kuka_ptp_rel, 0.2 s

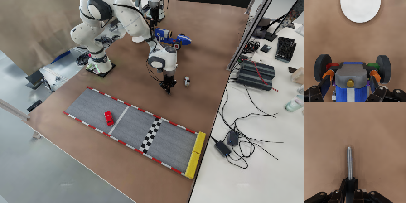R joints -6 34 9 -115 -19 151 -118, 611 -483 16, 6 -6 -100, 68 73 0, 18. L joints -22 17 -46 -120 16 131 98, 230 1 186, -1 0 -100, -9 100 0, 76. Camera 846 -1128 869, -28 48 -83, 87 49 -2

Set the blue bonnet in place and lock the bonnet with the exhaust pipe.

R: GRIP(0.0)
L: PTP_REL {A1 -0.35, A2 0.44, A3 0.42, A4 -0.06, A5 0.46, A6 0.42, A7 -0.24}
L: GRIP(76.2)
